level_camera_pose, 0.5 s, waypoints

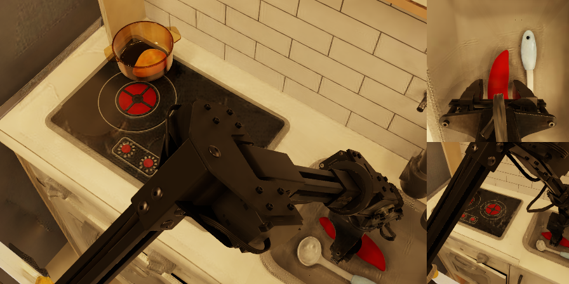R 180 669 260, 9 99 10, -62 13 -77, 41. Camera 689, 0 86 52, 100 0 0
R545667315509599510438513423041

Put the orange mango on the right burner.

R536648320510599508427513433044
